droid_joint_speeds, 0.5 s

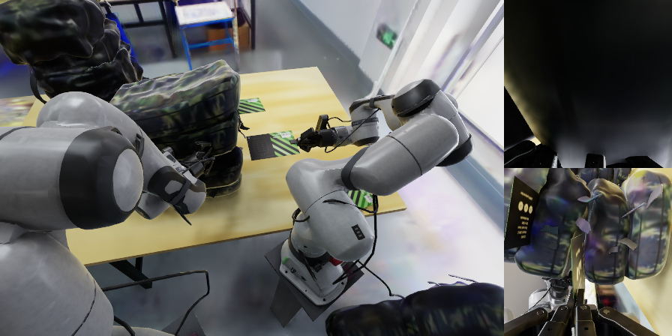R joints -102 61 38 -105 28 90 -53, 361 -512 239, 43 90 0, 0 0 -100, 4. L joints -38 15 3 -141 -146 122 66, 450 -198 326, 42 -89 -19, 21 -11 97, 24. Camera -136 54 1000, 50 -36 -79, -58 -81 0

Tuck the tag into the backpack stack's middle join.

[0.02, -0.04, 0.09, -0.24, 0.07, 0.24, -0.04, 1.00, 0.00, 0.00, 0.00, 0.00, 0.00, 0.00, 0.00, 1.00]
